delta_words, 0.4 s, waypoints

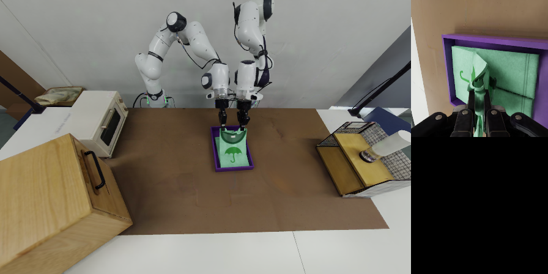R 125 674 539, 8 74 -67, -5 67 74, 12. L 233 668 539, 4 87 -49, 14 -49 -86, 12. Camera 799, 3 82 58, 100 -4 0

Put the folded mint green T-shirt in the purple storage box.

R left 14 down 38 away 34 tipnear 8 cw 1 tipright 1 close 12 L left 5 down 40 away 41 tipnear 7 close 11
